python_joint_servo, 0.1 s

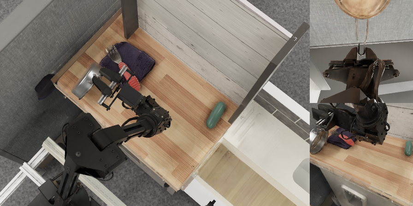R joints -8 22 38 84 112 -149, 243 115 152, -13 96 24, -99 -14 1, 14. Camera 100 -168 1037, 19 17 -97, 66 -75 0
arm.servo_j([-0.133, 0.381, 0.657, 1.467, 1.957, -2.604])
arm.gripper.move(0.014)

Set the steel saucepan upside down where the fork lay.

arm.servo_j([-0.188, 0.411, 0.611, 1.344, 1.917, -2.608])
arm.gripper.move(0.000)
